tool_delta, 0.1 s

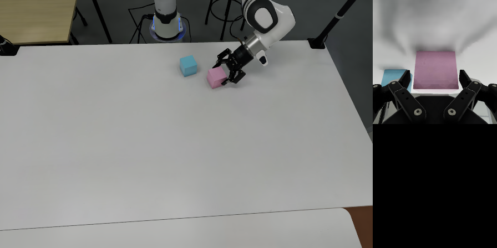R 158 721 569, -67 70 -26, 37 0 -93, 89. Camera 753, 3 91 42, 100 -3 0

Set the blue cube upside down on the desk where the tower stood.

R496496449500500500501
